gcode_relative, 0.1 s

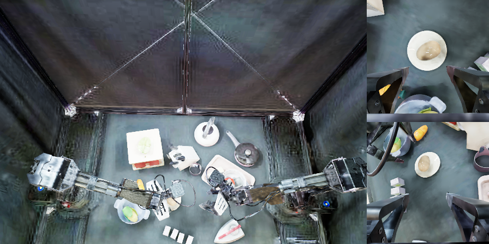R -28 -95 149, 5 68 -73, 80 -47 -38, 60. L -28 81 97, 16 -23 -96, -91 -40 -5, 59. Camera -220 10 1238, 44 0 -90, 2 -100 1

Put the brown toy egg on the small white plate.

T2 G91 G1 X-2.0 Y1.4 Z2.8 A0.0 B0.0 C0.0 S60.4
